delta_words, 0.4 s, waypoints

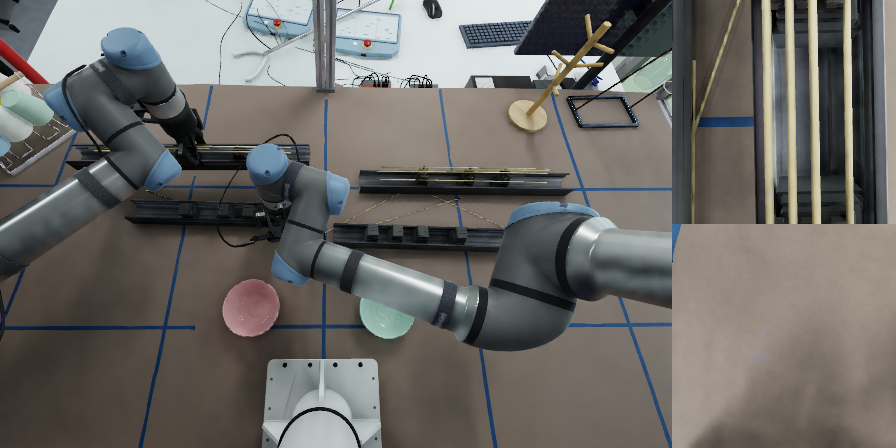R -117 783 305, 0 100 0, -97 0 -26, 88. L -344 681 463, -1 100 0, -1 0 100, 58. Camera 808, 2 93 37, 100 -2 0

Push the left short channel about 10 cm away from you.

R up 5 away 30 ccw 1 close 1 L right 0 tipaway 0 close 40
